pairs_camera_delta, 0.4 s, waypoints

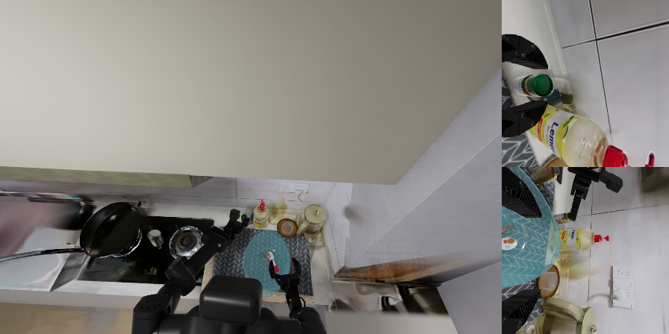R 164 487 1188, -13 -55 82, 99 -6 12, 105. L -51 330 1434, 34 -17 92, 92 28 -29, 53. Camera 1411, 3 -65 -76

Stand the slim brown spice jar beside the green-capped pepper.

L: position x=-42 y=+21 z=-86 rotation rx=+0.1 ry=+0.6 rz=+0.1 grip=-1
